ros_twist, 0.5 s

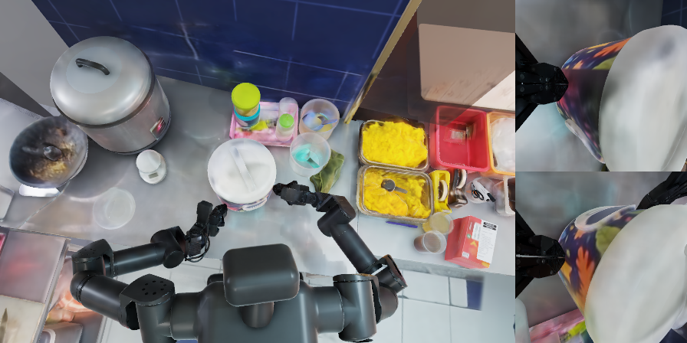R 439 -99 92, 40 59 -70, 92 -23 33, 0. L 363 121 90, 62 -37 -69, -39 -91 14, 0. Camera 67 3 1452, 31 -2 -95, -3 -100 1

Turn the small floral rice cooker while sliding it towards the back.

right_twist: {linear: {x: -0.017, y: 0.026, z: 0.013}, angular: {x: 0.06, y: 0.08, z: -0.19}}
right_gripper: {position: 0.000}
left_twist: {linear: {x: 0.023, y: 0.035, z: 0.008}, angular: {x: 0.09, y: -0.05, z: -0.21}}
left_gripper: {position: 0.000}
